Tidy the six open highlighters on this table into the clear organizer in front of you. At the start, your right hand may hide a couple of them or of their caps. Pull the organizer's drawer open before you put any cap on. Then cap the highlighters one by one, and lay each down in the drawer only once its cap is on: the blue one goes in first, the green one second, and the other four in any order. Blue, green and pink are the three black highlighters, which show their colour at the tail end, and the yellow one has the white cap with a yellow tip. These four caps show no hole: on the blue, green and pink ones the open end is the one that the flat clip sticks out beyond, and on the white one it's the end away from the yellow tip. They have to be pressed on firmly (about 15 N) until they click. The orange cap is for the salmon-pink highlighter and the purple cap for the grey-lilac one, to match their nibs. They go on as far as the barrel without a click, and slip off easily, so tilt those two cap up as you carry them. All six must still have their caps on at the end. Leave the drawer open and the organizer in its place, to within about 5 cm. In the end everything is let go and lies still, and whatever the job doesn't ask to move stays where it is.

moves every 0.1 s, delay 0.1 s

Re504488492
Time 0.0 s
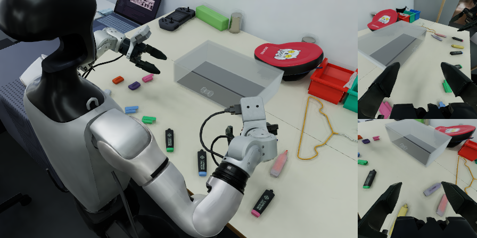C545 R545644384504555584599488503082e513626313 L489638446590539480482492402082e421628420

Re507475486
R498501501e509466483
R496501503502500503500e506475490
R497501503502500503500
R498501502502500502500
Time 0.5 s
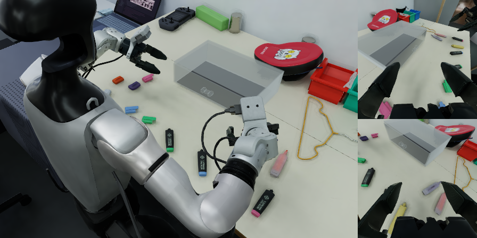C545 R544645384504555583599487503082e515618309 L489638446590539480482492402082e421628420

hold
R502498499
hold
hold
hold
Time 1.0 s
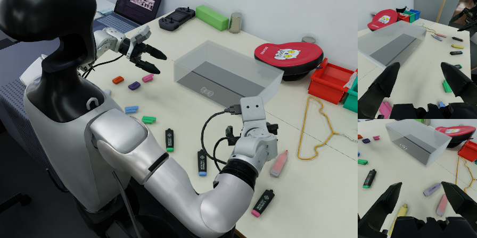C545 R545644384504555584599487503082e515618309 L489638446590539480482492402082e421628420

hold
hold
R491504517500506502500
R482508534500511503500
R470512552499514505491
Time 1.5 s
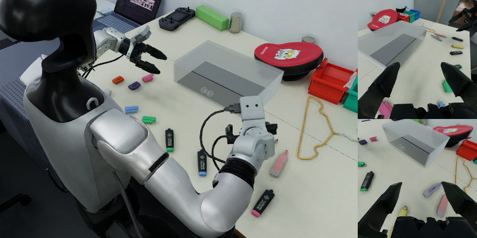C545 R543645389510553584599489496082e515621315 L489638446590539480482492402082e421628420

R466517557497516505491
R464520558496518506489
R465521556496518505493
R468519555496518504492
R471518554497518503495
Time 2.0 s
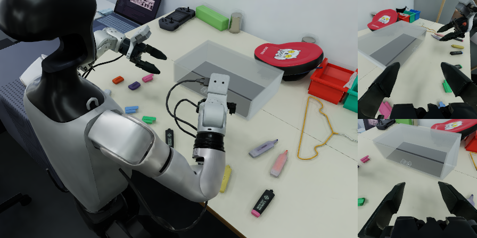C545 R527651417526555579595500469065e511635340 L489638446590539480482492402082e421628420

R476515547497516501494
R482511539498513499500
R490504523499507497500
R495499512500502497500
R497494505501499496500
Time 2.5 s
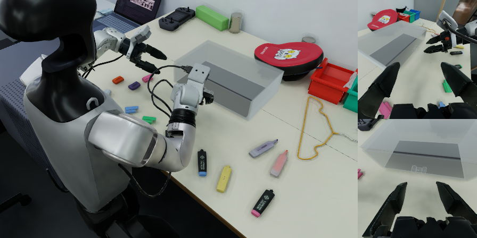C545 R520657430538559571588502452060e500637357 L489638446590539480482492402082e421628420

R494493506502498497500
R494492506502497497500
R494492506502497497500
R493493505502497498500
R496495503
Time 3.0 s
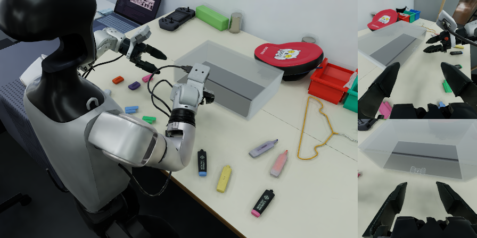C545 R520656431539558572588500453060e500637357 L489638446590539480482492402082e421628420

R498497502
hold
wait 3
R503505509
R506510515
R507511513
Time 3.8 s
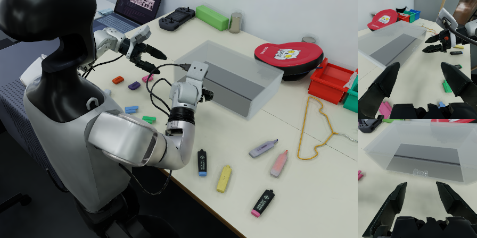C545 R520656435538556573589500454060e500636359 L489638446590539480482492402082e421628420

R507512510
R506510510
R506510510
R506509508
R505507506
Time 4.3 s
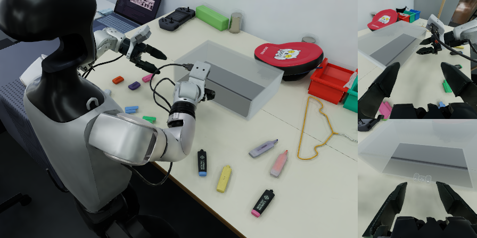C545 R522660439538557573589500454060e500633362 L489638446590539480482492402082e421628420

R505506505
R505506505
R505506505
R505506505
R503504503499501500465
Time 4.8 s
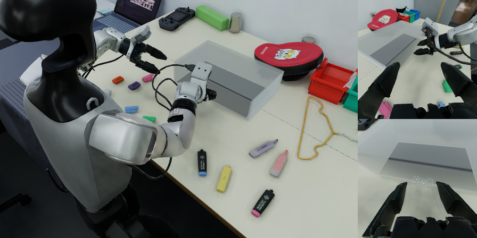C545 R523662442538557573589500454060e500632364 L489638446590539480482492402082e421628420

R502503501499501500465
R501501500500500500479
R500501500500500501482
R500501500500500501482
R500501500500500500482
R491501489
R481501477
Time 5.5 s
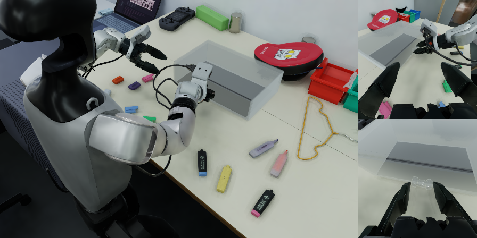C545 R523663442539557573588500453044e499633363 L489638446590539480482492402082e421628420

R472500470
R470500468
R478500476
R478500475
R476501472
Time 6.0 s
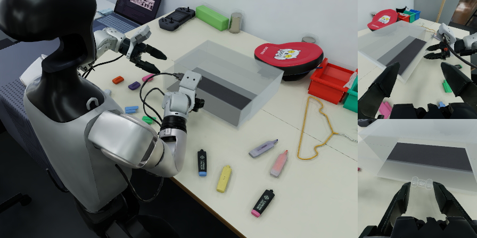C545 R514663430539557573588500453044e495641353 L489638446590539480482492402082e421628420

R479500476
R480500477
R480501477
R480500477
R486500484
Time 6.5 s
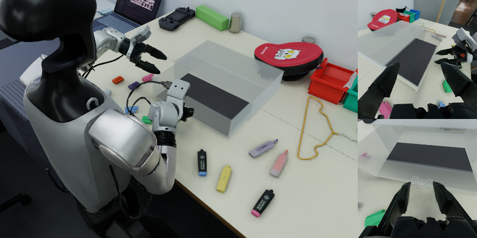C545 R505663419539557573588500453044e490646346 L489638446590539480482492402082e421628420

R488501486
R489501488
R490500488
R491501490
R491501491
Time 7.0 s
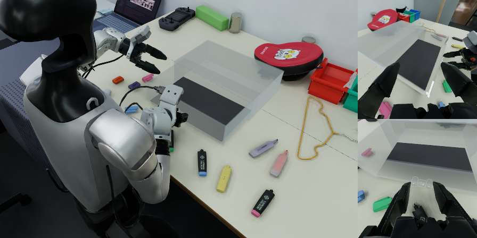C545 R501663415539557573588500453044e487647341 L489638446590539480482492402082e421628420

R492501491
R492501491
R492500491
R494500494
R496500496
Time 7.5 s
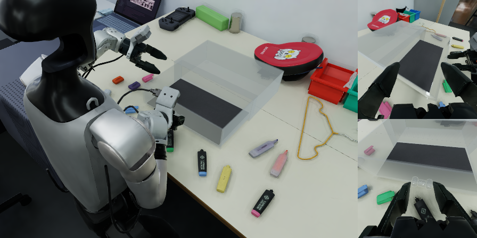C545 R499663412539557573588500453044e486648339 L489638446590539480482492402082e421628420

R498501497
R498501497
R498501498
R498500498
R498500498
R499501499
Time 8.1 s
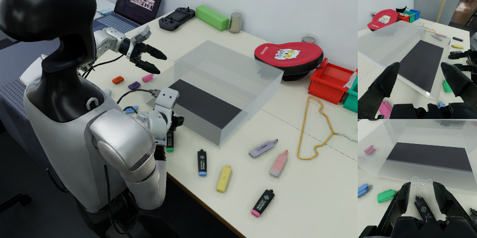C545 R499663412539557573588500453044e486648339 L489638446590539480482492402082e421628420

R499501499
hold
hold
hold
hold
R500500500500500501514 L489503493501497502494
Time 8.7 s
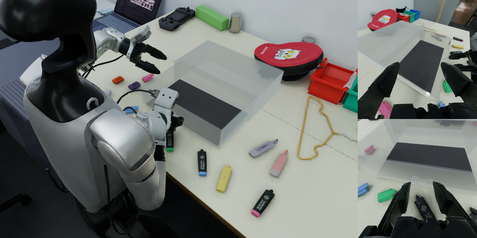C545 R498663412539557573588499453044e486648338 L489638446590539480482492402082e419629419

R500501500500500501514 L478507486502494504494
R500501500500500501511e503500500 L483502488502496503487e479506490
R497496494 L482497488503495502489
R497496494e503500497 L488498493502496501494e486502493
R494491490 L480502487502495503500
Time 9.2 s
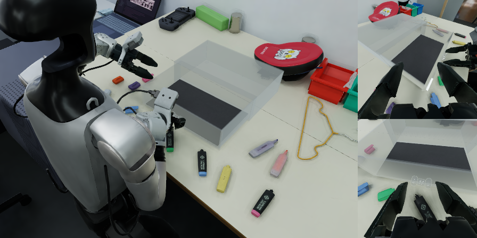C545 R498662410539557573588500453057e486648337 L481642441588545487490492401066e412631415

R495495492e503500496 L487499493502496502500e487502492
R495492491500499500500 L483501490502496503500
R505491486502494499500 L478504488503494504491
R514486481505491499500 L470510482502491506491
R519486480506490499500 L471508484503491506495
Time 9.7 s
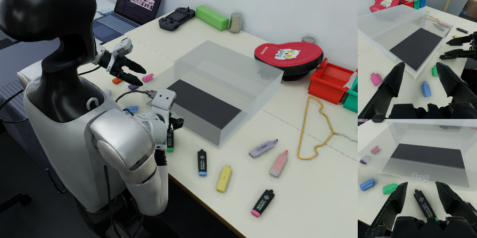C545 R500659404537555575590497458057e490646331 L472646435586551496499492400058e403633407

R520484483508489500500 L475512486503491506494
R526484482509488500500 L476520486503491507495
R526485484509489500500 L479522488503492506500
R527483485509489500496 L484521493503493506500
R530482483509488500500 L489521496503494505500
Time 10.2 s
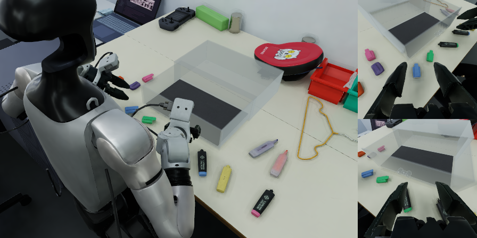C545 R508655396520548585597502476056e501638314 L462654428581558507512495401053e395635396

R533485481507490498500 L492521496502495504500
R531489477501491499500 L495514497501497503500
R529494472495490499500 L497506498
R522496478495494499500 L498503499
R513500482492497500500 L498502499
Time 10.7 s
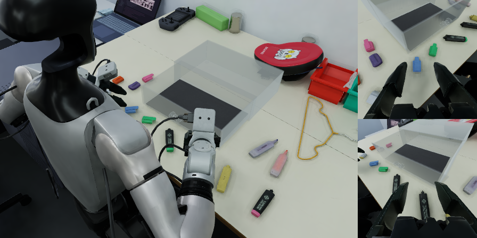C545 R518654384504551586600502493054e505625302 L460658428579561512517497401053e394635392

R508504482488498500500e511478496 L498503498
R507505484488499499500e510480497 L498503498
R504505487489500500500 L498502499
R503505488489500500500 L498501499
R504506487488500499500
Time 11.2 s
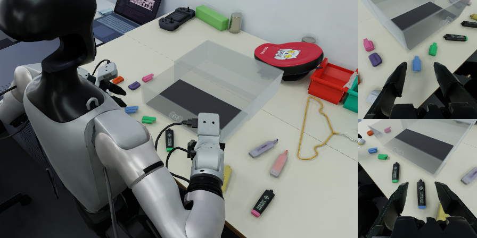C545 R517657378500565576600503497054e508618301 L460659428578561512517497402053e394635392

R504503491492501499500
R504502493494501498500
R505502493494501498500
R505502492493500498500
R505502492493500499500
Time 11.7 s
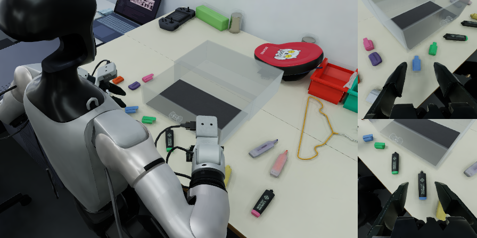C545 R516659375499573568600503499054e510616302 L460659428578561512517497402053e394635392

R505502492493501499500
R505502494494501498500
R506500496496501498500
R506498498
R507497499
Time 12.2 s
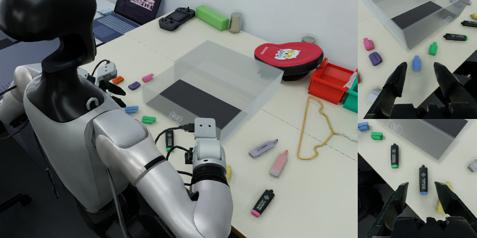C545 R515661372498578562600503500054e512615303 L460659428578561512517497402053e394635391

R508496500
R508496500
R508496500
R507497500
R505498500
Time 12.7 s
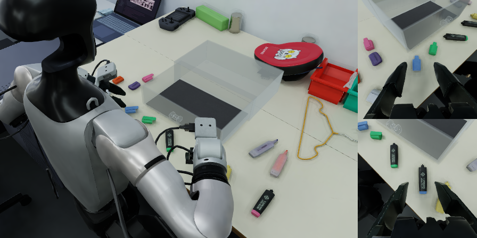C545 R516660372499578562600502499054e512615303 L460659428578562512517497402053e394635392

R503499500
hold
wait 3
R501510505 L504510503
R501517509 L506518505
R501517507 L506517505
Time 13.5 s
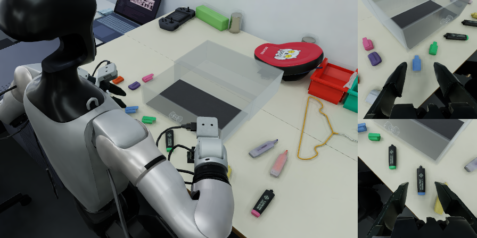C545 R517662374500577563600502498054e512616304 L460661428578562512517497402053e394636392

R501517504 L505515503
R501515506 L505514503
R500514508 L506514503
R499513506 L505511502
R499510505500500500500 L505509502
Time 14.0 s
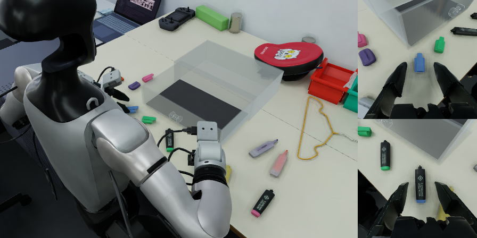C545 R518668376500579562600501497054e512621307 L462667430577562512517497402053e396637392

R499506503 L504506501
R499505502501500499494 L503506500500501499495
R499506502501499499494 L502506500500501499495
R499508502 L502507500
R499507502 L503506499
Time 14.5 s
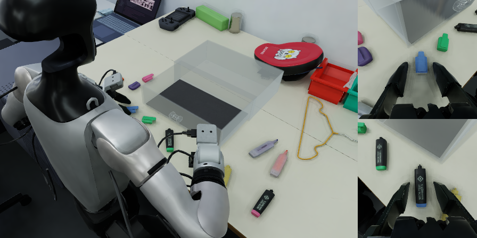C545 R518671377501579562600501497048e512623308 L462670430577562512517497402048e397638392

R498504502501499500460 L503504499500500499461
R497502502501499500460 L503502499500500499461
R498500502501499500475 L502500500500500499476
R497501501500499500485 L502500500499500499485
R497501501500499500485 L502500499499500499485
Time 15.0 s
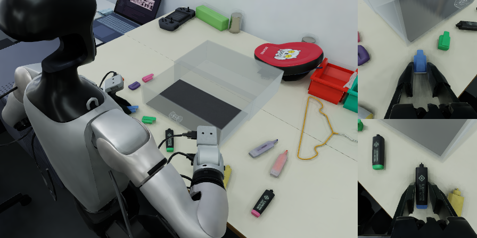C545 R518672377501578562600501497024e511624308 L462671430578562512517497401025e397638391

R497501501500499500485 L502500500499500499485
R497500501
R498500501
R497500501
R498501500
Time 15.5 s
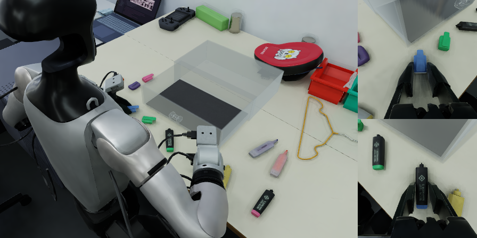C545 R518672378501578562600501497024e512623308 L463671430578562511517497401025e397638392

hold
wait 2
R499488500500498500490 L496487499500502500490
R499475500500495500490 L492473498500503500490
R497462504501485501490 L490449497501512500490
R496455509502477500490 L489434496501521499490
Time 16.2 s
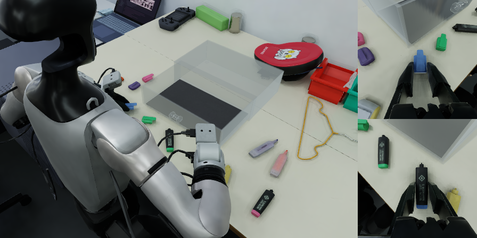C545 R517666377496579561600501505024e514620310 L460664430578562507512497401025e396635396

R490459516501472500490 L500435491500528499490
R484464522501470501490 L513441485499531498490
R481472526500470501490 L532462477498532499490
R481478527498472500490 L543481471498532500490
R481480528498473500490 L550497468497531502490
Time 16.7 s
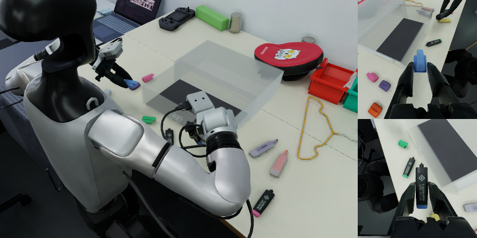C545 R509649388466577555586501551024e522612320 L470640424575560472464501407025e401625412

R483481527498474499490 L550505468497529504490
R489485521498480499490 L540509475498523504490
R493488518499485499490 L529509482499517504490
R499493510500493499490 L514506493500508503490
R503495507 L506502499501503501490
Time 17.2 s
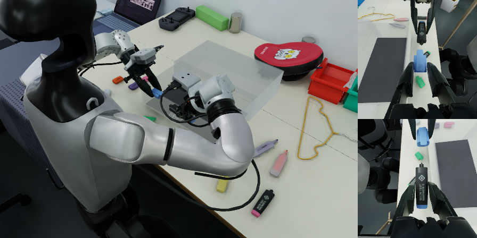C545 R502644397451578539565504575024e526610335 L487641412558560446434496425025e418624422

R504495504 L501500502
R505494505 L502497502
R504494505503501499490 L502496503
R504493505503501499490 L502496503
R503494504 L501496502
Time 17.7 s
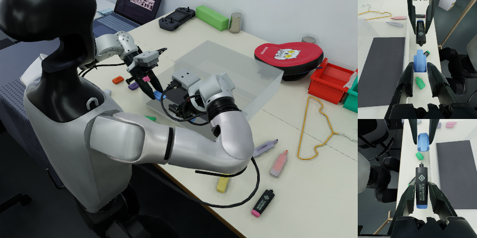C545 R502644397451578539565503575024e526610336 L487642412558561446434496425025e420624422

R503495503 L501497502
R502498502 L501498501
hold
hold
hold
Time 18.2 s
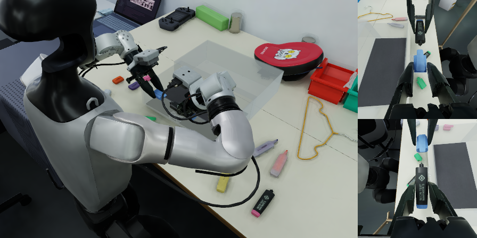C545 R503643398452578540566502575024e526609337 L488641412558561446434497425025e420624423

hold
R499499501 L501500499
R498498503 L502501497
R496499504 L504501495
R494500505 L505501494
R493501504 L505502494
R493501504 L505502494
R493502504 L505502493e503497502
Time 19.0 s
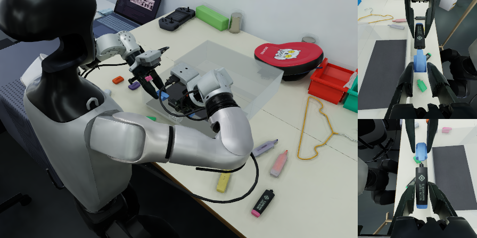C545 R502642400453578541567501575024e526610339 L490641411559561447435498424025e422624423

R492501505 L505502493e503497502
R493501503 L503502494
R495501501 L501501496
R497500500 L501501498
R497501499
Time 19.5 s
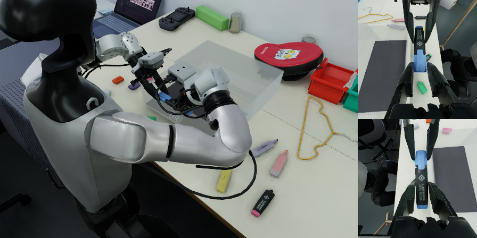C545 R500642401453578541566501575024e525610340 L491641410558562447434498425025e423624423

R497501500
R497501500
R498500499
R498500499
hold
R495500504502499503490 L504500496498500498490
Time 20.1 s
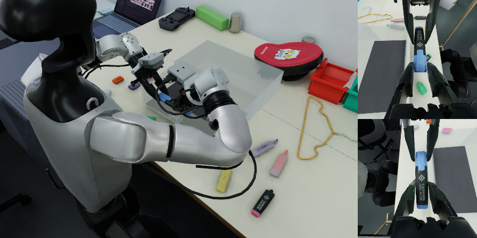C545 R500642401453578541566501575024e525611340 L491641409558561447434497425025e423624423

R490499508504499505490 L508500492496500496490
R487499511506499507490 L512499490494500493490
R484496514508499507490 L514496487494501491490
R484493513508497506490 L512494488496502492490
R483491511507495505490 L509492487497504493490
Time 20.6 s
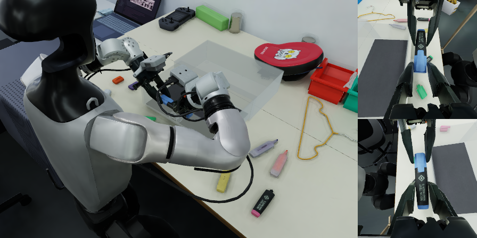C545 R501645402453577544571504570025e525612340 L493644410562558448439495421026e423626422

R485490506505493503490 L503491488499506496490
R488490502504493501490 L500491491501506497490
R490490500503493500490 L498492492502506498490
R490493500502493500490 L498494492501506499490
R492495499501494500490 L497496494501505500490
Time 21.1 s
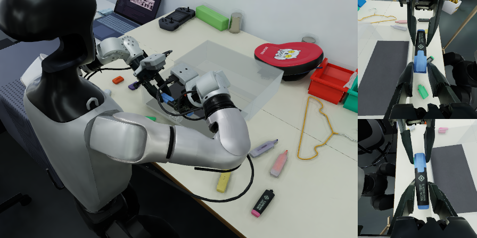C545 R501643402453577543570502572025e525612340 L493642410562559448437497422025e423625422

R495496498500495499490 L496497497501504501490
R497497496500496499490 L495497499501503501490
R500498495499497498490 L494498501502502502490
R501499496 L495499502
R501500497 L496501503
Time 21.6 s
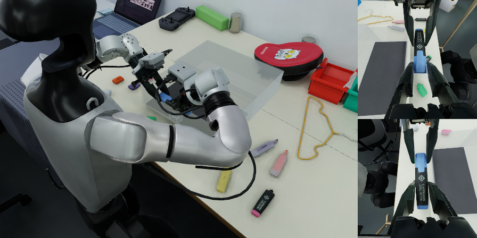C545 R499642402452577542566501575024e525610340 L492641409559560446434498425024e423624423

R501501497 L497502503
R501501497 L497502503
R501501497 L497502503
R502501497 L497502502
R502501498 L498501502
R502501498 L498501502
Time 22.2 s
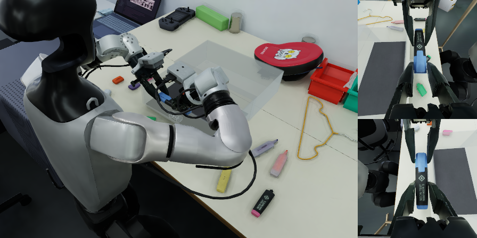C545 R499642401451577541565501576024e525610340 L491641409559560446434497425024e423624423

R502501499 L498501502
R502501499 L498501502
R501501500 L500501501501499501523
R500501501 L501501500501499501523
R500501502 L493501508501500500521
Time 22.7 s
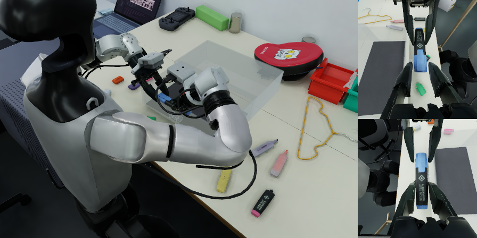C545 R499642401451578540566503575024e525610341 L491641409558561446434496425044e421623423

R500500503 L484500515500500499508
R502501518502506501490 L478497521
R504502533503513502490 L477494522
R506502529503512501490 L485494515
R510501530503514501490 L492500507500497498500e487494499
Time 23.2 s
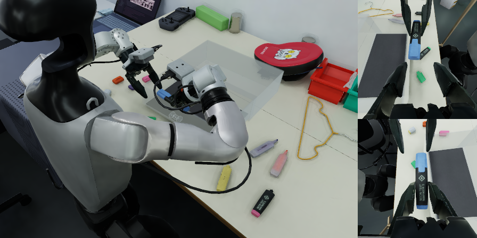C545 R499643408454576545572503569024e524612346 L482641417558562448435496424052e415622422

R509500536504516501490 L496507501500492498500e485498496
R508500535504515501490 L497509499500491499500
R511500535503517501490 L498508497499491499500
R512500539504518501490 L498508501500489499500
R510500535504516501490 L497508500500490499500
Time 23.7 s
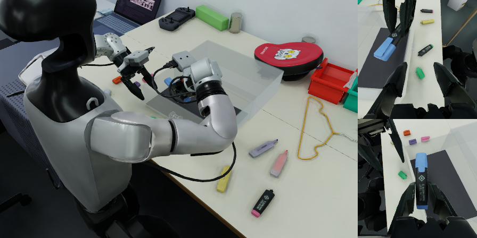C545 R500644423462573556585503553024e520615355 L480646418565562456446496416052e410622420

R513507533502518499490 L497508501500489498500
R512513535501520499490 L496510501501487498500
R508511526501515499490 L497507501501490499500
R510519517499516499490 L498507501501490499500
R508528514498517498490 L497510501500488499500
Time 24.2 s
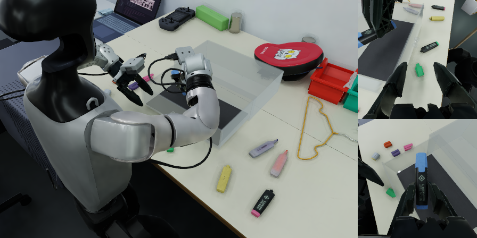C545 R504649434477573565595503530024e512619364 L479651419572562468461498408052e404625416

R503525511497513499490 L497509500499491499500
R507520510499515500490 L498508500500490499500
R506517513501518502490 L497510501500487499500
R502515516503521505490 L494515499500485499500
R505512516504522505490 L495514500500485499500
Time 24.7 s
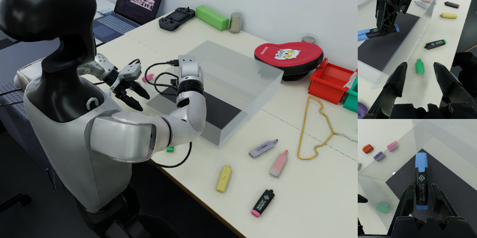C545 R504659440489574566599509506024e505623368 L476657419576562482480496402052e401627411

R506510514504522505490 L497508500501490499500
R505508514504521506490 L499502500501496499500
R504507513505520506490
R503507512504519506490
R501505509503513504490 L500500498
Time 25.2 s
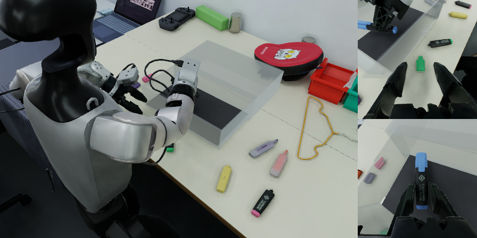C545 R507664445505570571595519474024e498626371 L475659419578562489488497401052e399630408

R499505506502507502490
R498503506503503500490 L500500498
R497503506
R496505506502501499490
R495506506
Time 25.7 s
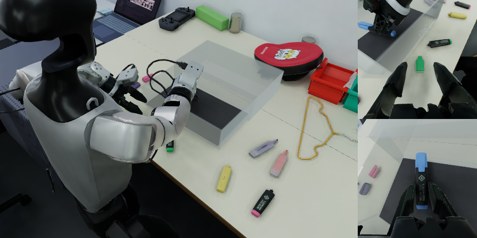C545 R508668446508570571591523466024e496626371 L475659419578562488488497401052e399630408

R496502506501500499514
R496498505501499498509
R495497504501498498505
R495496504501498498500
R495496504501498498500
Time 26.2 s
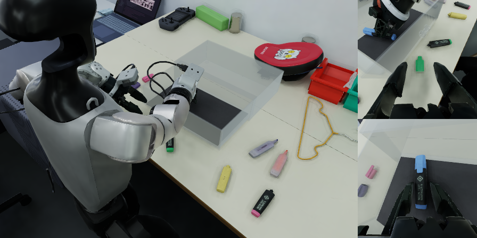C545 R508669446509570571590524465033e495626372 L475659419578562488488497401052e399630408

R495496504501498498500
R496497503
R498498502
R499498501
R500498501
